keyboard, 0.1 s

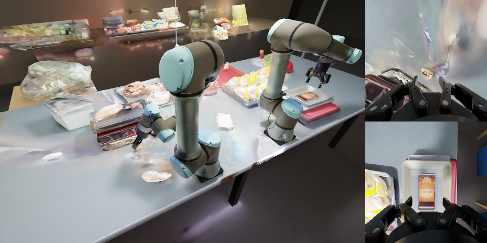R 926 598 1158, -1 100 0, 41 0 -91, 88. L -268 768 741, -41 91 13, -30 0 -95, 65. Camera 813, 0 63 78, 100 0 0

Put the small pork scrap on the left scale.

L> a2 f5
